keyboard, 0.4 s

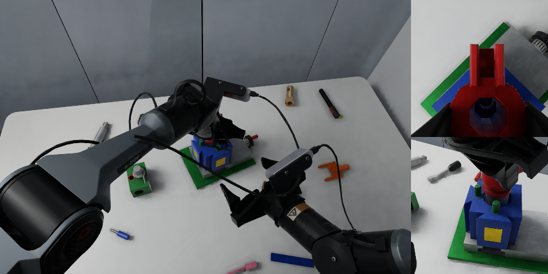R 83 528 255, -50 42 76, 83 -1 56, 99. L 14 556 389, 15 89 43, 94 0 -33, 48. Camera 710, 0 83 55, 100 0 0

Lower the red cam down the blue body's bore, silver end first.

L> f1 x45
